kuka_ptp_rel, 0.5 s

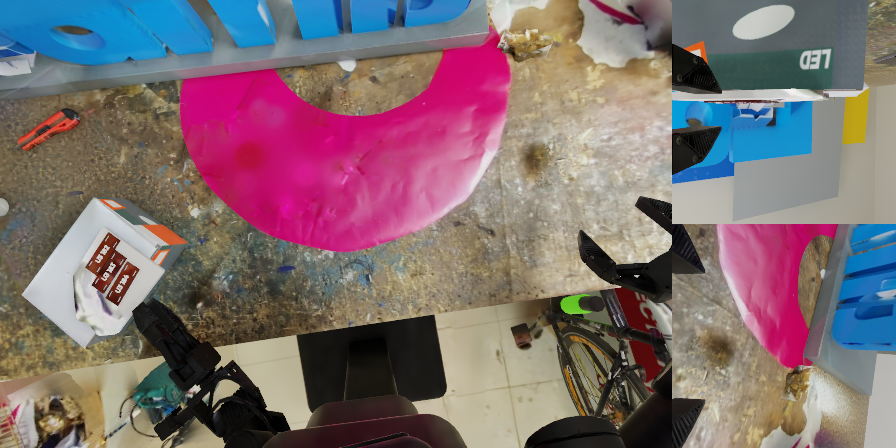R joints 34 -7 -60 -137 -5 40 74, 263 -450 159, 76 30 -58, 36 -93 0, 103. L joints 56 23 -27 -138 111 -65 -38, 210 358 145, 83 56 0, 0 1 100, 30. Camera 297 -47 852, 2 6 -100, -15 -99 -6

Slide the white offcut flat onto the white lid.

L: PTP_REL {A1 -1.26, A2 1.29, A3 2.13, A4 -0.21, A5 1.28, A6 0.14, A7 1.94}
L: GRIP(31.0)
